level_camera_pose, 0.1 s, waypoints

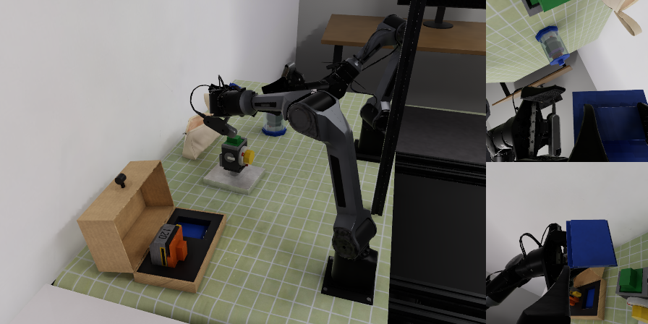R 59 499 1183, -95 0 -31, -16 84 51, 81. L -20 494 1149, 11 43 90, -85 -42 31, 40. Camera 745, 0 52 86, 100 0 0
R515625546405500469484584551081 L495624537511543590415458531040

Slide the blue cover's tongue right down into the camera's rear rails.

R516626543406498465480584550082 L495625537513543589414460532000
